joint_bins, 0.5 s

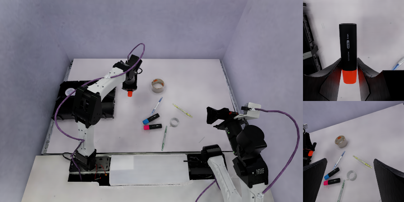R joints 9 12 54 -49 6 22, 140 -288 331, 99 4 -10, 0 -93 -36, 82. L joints -31 117 101 -53 -13 -24, 402 102 115, 41 2 -91, -4 -100 -5, 26. Camera -179 10 955, 51 -3 -86, -3 -100 2

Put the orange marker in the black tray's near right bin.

128 128 128 128 128 128 255 152 85 70 156 161 219 0
